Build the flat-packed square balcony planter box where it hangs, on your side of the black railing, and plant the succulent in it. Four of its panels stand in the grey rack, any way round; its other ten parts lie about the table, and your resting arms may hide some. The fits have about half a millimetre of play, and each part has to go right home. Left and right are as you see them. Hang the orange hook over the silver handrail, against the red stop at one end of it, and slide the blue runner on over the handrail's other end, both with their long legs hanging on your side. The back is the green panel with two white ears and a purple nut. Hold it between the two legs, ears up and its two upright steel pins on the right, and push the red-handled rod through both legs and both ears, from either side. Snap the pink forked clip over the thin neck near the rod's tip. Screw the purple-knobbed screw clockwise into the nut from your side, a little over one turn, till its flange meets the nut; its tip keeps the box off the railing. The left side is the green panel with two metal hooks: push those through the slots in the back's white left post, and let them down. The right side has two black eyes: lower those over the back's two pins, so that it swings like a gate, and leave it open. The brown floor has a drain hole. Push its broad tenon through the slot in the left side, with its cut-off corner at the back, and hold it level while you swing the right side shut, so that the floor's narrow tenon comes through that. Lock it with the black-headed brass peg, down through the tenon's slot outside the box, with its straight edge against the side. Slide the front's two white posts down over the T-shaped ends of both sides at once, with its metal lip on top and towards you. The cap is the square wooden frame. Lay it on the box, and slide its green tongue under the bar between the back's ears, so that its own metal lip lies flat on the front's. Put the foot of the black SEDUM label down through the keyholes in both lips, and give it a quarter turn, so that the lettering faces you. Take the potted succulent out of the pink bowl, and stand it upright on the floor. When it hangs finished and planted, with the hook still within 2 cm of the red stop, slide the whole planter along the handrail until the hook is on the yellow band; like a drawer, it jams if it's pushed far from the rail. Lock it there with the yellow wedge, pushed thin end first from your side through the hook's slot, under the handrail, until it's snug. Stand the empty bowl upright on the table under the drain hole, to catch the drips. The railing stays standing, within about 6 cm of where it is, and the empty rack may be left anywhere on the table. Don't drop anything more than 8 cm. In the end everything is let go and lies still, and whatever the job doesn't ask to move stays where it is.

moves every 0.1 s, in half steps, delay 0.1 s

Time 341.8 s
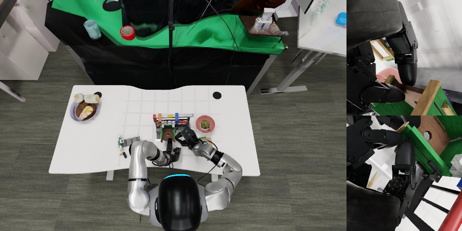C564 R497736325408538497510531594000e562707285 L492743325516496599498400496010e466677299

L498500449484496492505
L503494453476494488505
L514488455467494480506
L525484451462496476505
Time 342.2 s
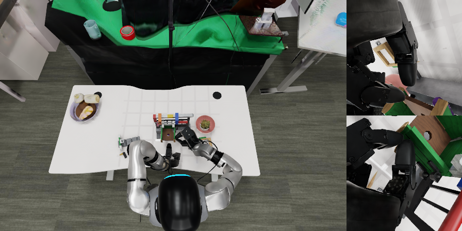C564 R497736325408538497510531594000e562707285 L492742317514504599493400505011e464675299

R506500499 L532478449461498472506
R510500501 L536474447462500471506
R520500501 L541468448462500468506
R524500499 L544464448462502468506
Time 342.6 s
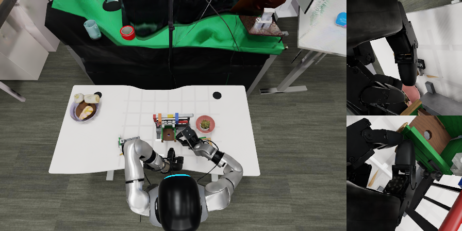C564 R499736325408539497510531594000e563706285 L496737309515522596478406525012e460670298

R524500499 L545458449463502466506
R518498500 L548454449464502465506e472482490
R510498501 L550448453467502462506
R504498501 L552442457470504462506
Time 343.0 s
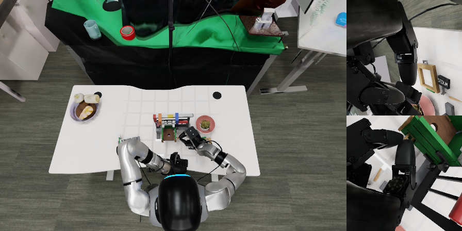C564 R503736325408539497510532594000e565705283 L503729302521537591462418542013e456666297

L551440461472504458506
L550436469473502457505
L548432477475500455506
L547428484478498455506
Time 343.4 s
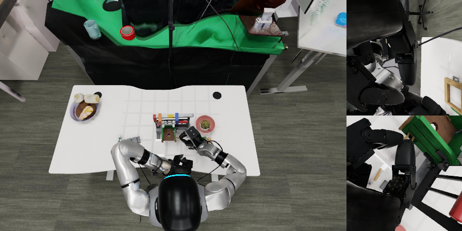C564 R503736325408538497510532594000e565705283 L510719297530545584445436554014e451664295

L542424496480496455506
L539422504483494455505
L533422514484492453505
L529422522487490453505
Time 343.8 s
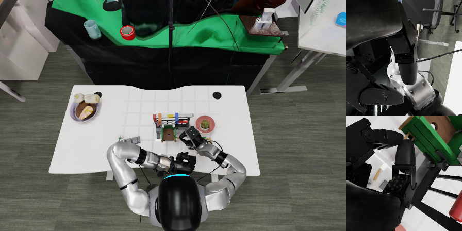C564 R503736325408538497510531594000e565705283 L515707298538545581430457557015e448663293

L523422535490488453506
L517422545492484454506
L509422552494482454506
L504422555496480455505
